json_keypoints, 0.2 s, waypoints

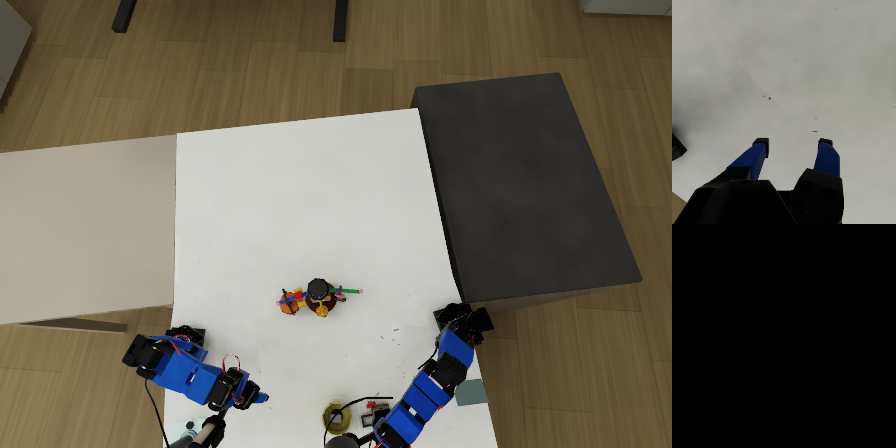R -182 -116 45, 0 1 -100, 99 12 0, 13. L -85 148 93, -2 -3 -100, -58 -82 4, 45. Camera -25 -43 894, 33 -1 -94, -8 -100 -1
{"right": {"points": [-181.7, -117.7, 164.9, -198.5, -118.3, 44.9, -165.8, -114.2, 44.9]}, "left": {"points": [-82.1, 151.3, 213.1, -103.4, 121.1, 94.4, -66.1, 174.0, 91.9]}}

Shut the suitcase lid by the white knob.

{"right": {"points": [-180.4, -111.7, 161.2, -194.3, -112.3, 41.3, -166.7, -108.8, 41.3]}, "left": {"points": [-82.0, 151.3, 212.9, -103.4, 120.8, 94.3, -65.7, 174.3, 91.8]}}
